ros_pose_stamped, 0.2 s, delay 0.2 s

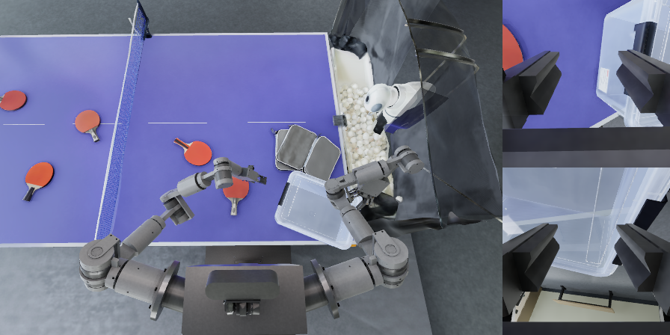R 277 -510 240, -45 33 -83, -30 -93 -21, 48. L 400 -61 251, 5 -43 -90, -25 -88 41, 49. Camera 43 -22 1448, 34 0 -94, -1 -100 0
right_pose: {position: {x: 0.2771, y: -0.5096, z: 0.2395}, orientation: {x: -0.949, y: 0.120, z: 0.255, w: 0.142}}
right_gripper: {position: 0.0482}
left_pose: {position: {x: 0.4003, y: -0.0608, z: 0.2511}, orientation: {x: 0.967, y: -0.120, z: 0.053, w: 0.217}}
left_gripper: {position: 0.0491}

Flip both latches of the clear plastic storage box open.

right_pose: {position: {x: 0.2620, y: -0.5207, z: 0.2372}, orientation: {x: -0.939, y: 0.141, z: 0.264, w: 0.171}}
right_gripper: {position: 0.0504}
left_pose: {position: {x: 0.3919, y: -0.1889, z: 0.2505}, orientation: {x: 0.951, y: -0.147, z: 0.067, w: 0.263}}
left_gripper: {position: 0.0504}
